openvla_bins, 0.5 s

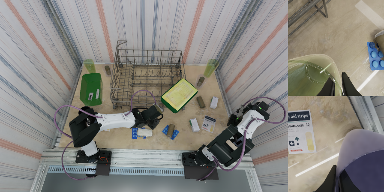R 504 178 864, 8 41 91, 86 44 -27, 4. L 64 144 933, 39 11 91, 72 58 -38, 9. Camera 952, 0 -54 -84

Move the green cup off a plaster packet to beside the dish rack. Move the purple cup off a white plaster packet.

128 128 128 128 128 128 89 128 127 128 129 129 128 89
